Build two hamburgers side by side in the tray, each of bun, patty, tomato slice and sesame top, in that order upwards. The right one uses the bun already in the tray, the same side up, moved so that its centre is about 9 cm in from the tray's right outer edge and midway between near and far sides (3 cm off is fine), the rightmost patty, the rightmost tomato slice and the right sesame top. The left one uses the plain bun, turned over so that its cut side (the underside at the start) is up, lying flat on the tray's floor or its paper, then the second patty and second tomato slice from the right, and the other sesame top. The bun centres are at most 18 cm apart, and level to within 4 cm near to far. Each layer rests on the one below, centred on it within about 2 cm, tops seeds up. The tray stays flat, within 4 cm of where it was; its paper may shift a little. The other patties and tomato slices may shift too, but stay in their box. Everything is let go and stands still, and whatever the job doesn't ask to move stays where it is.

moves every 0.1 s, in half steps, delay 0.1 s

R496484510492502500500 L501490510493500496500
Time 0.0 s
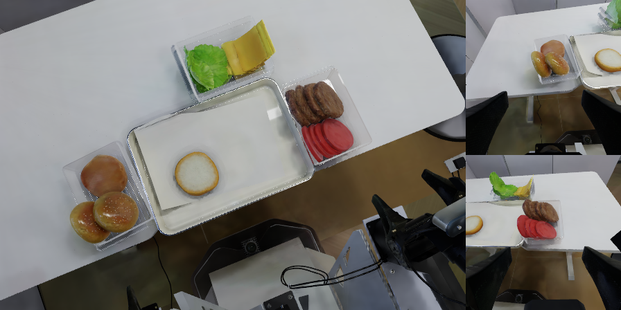C579 R573648263460554574590506544100 L442652212468559574594509534099

R493466518486506500500 L502480520487498493500
R484448535477508500500 L502468540479498487500
R477440548475510500500 L502458554476498484500
R478446549477510500500 L502460554480496486500
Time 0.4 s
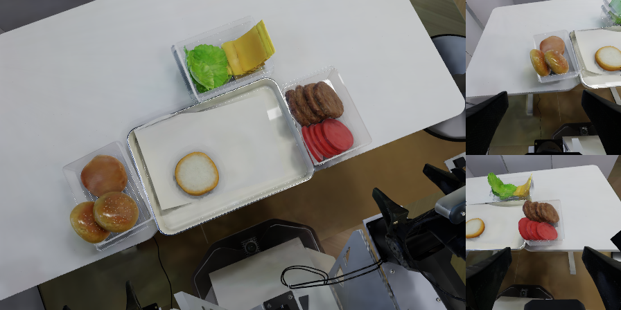C579 R570642267462562569591511540100 L442649216471570565594508534099

R469454555479506498500 L497468561483496486500
R459460559477502497500 L496474568482496487500
R452464563475498497500 L494476575480496486500
R441472560477494497500 L489482580482492487500
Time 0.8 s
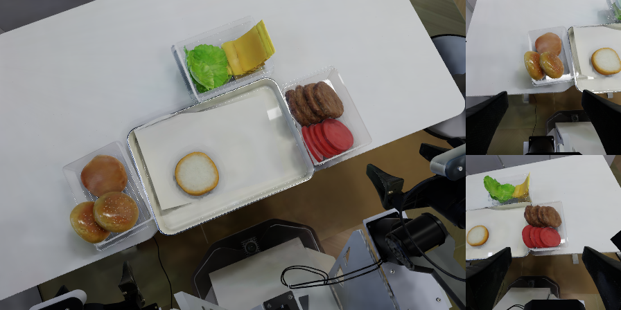C579 R565635276465572560592514536100 L442645226477581554594503535099

R431482553477490497500 L482490582480490488500
R426488550479488495500 L480496583480492488500
R450492537486494497500 L488496562489494491500
R447498532489492494500 L488504565489494491500
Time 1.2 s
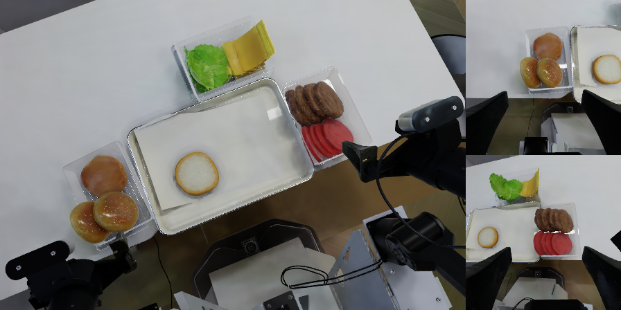C579 R553633284463579548590518540100 L440645237480589542592502539099

R436502529487490496500 L483514572486492488500
R422506531485488493500 L479520584482490487500
R443506524489492494500 L483514563490492490500
R442510517492492494500 L483520561490492490500
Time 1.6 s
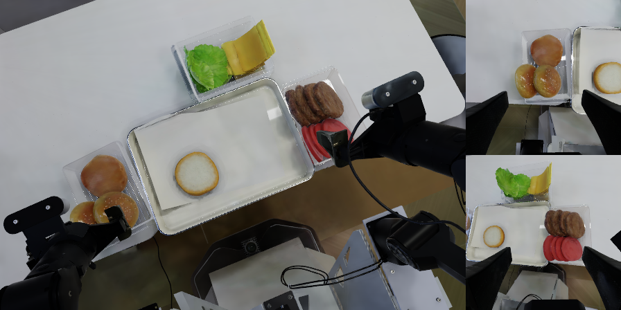C579 R542634288463584539588519544100 L437650247484594530590501543099

R433516514490490493500 L480530563487492490500
R421516516487488493500 L477538575486490488500
R440512513492492494500 L483528558492492491500
R442518506493490493500 L483532555492492491500
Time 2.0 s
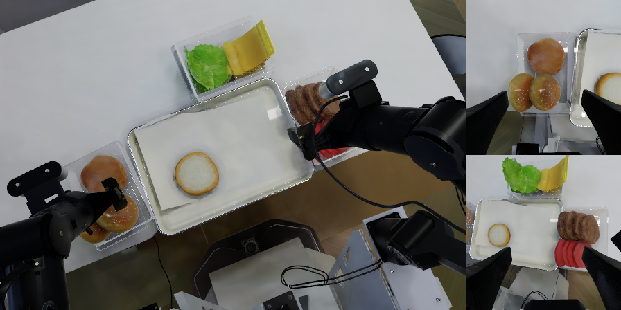C579 R531637290464588531586518548100 L434656256489597521589500546099

R435522499490490493500 L479540556489490491500
R424528499490488493500 L476552565487490490500
R443522502493492493500 L484540549490492493500
R443524496493492493500 L488538537494494494500
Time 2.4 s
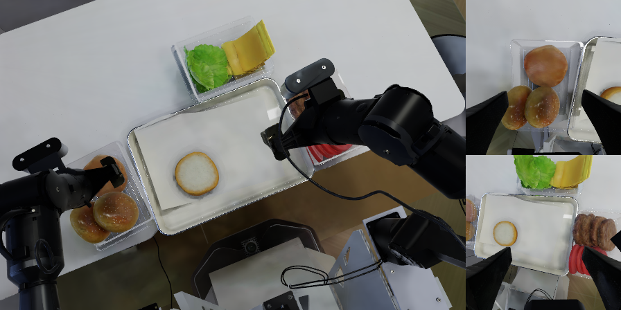C579 R520641289465591524583518553100 L431664264493599512587500550099

R436528492493490493500 L490540532494494494500
R427534487493488490500 L488548534492494494500
R446528491494492491500 L490536527496494496500
R449528488496492493500 L495516518
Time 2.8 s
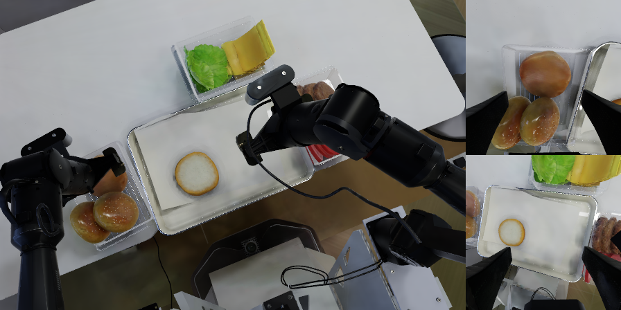C579 R509646286467593518580518557100 L429671267496600506586501552099

R445534483494492491500 L497502514
R434540480493490490500 L498498510
R449532485496492493500 L498498510
R454534481497492491500 L498498510
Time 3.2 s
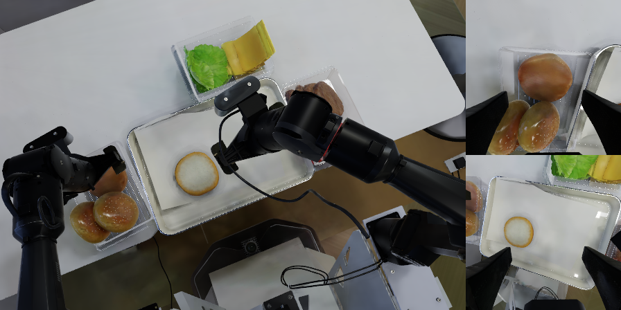C579 R500652283470595513578516560100 L429672267496600506585500552099

R450538476497492491500 L498498510
R440546472496492490500 L498498510
R455536479497494491500 L498498510
R458538479497494491500 L498498507
